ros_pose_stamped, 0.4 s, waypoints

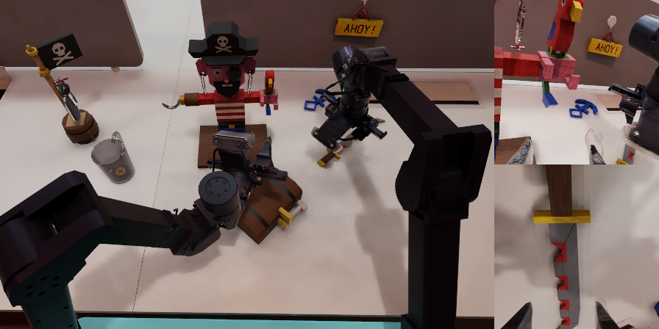R 487 -253 63, 16 -18 -97, 74 67 0, 39. L 380 -29 160, 93 -36 0, -35 -90 27, 36. Camera -21 -14 690, 54 2 -84, 2 -100 -1
right_pose: {position: {x: 0.4871, y: -0.2525, z: 0.0634}, orientation: {x: 0.401, y: 0.908, z: -0.048, w: 0.109}}
right_gripper: {position: 0.0392}
left_pose: {position: {x: 0.3802, y: -0.0291, z: 0.1598}, orientation: {x: 0.706, y: -0.034, z: 0.670, w: 0.226}}
left_gripper: {position: 0.0364}

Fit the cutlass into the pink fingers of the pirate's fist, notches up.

right_pose: {position: {x: 0.4867, y: -0.2518, z: 0.0635}, orientation: {x: 0.401, y: 0.908, z: -0.049, w: 0.108}}
right_gripper: {position: 0.0406}
left_pose: {position: {x: 0.3466, y: -0.0191, z: 0.1689}, orientation: {x: 0.693, y: -0.061, z: 0.605, w: 0.387}}
left_gripper: {position: 0.0366}
